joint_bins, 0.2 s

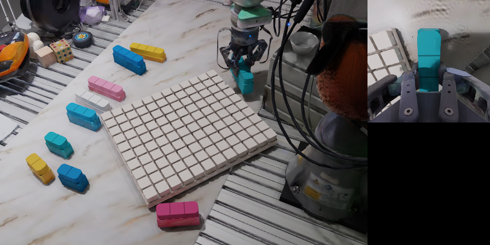R joints -36 21 -1 -119 0 41 14, 319 -240 69, -1 0 -100, -76 -65 1, 31. Camera 75 552 758, 33 -58 -75, -89 -45 -5

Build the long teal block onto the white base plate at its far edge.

128 125 128 129 128 132 128 0
